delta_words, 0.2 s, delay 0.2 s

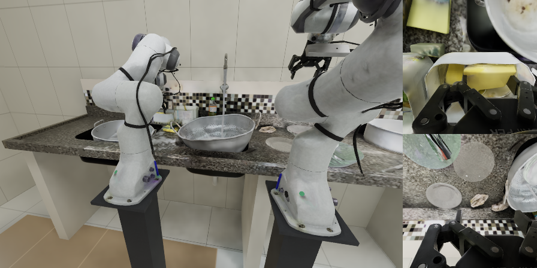R 460 55 813, 8 89 45, -98 -1 18, 88. L -325 349 1321, 1 100 2, -98 1 18, 68. Camera 628, 0 37 93, 100 0 0

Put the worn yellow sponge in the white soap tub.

L down 15 away 4 tipaway 0 close 1
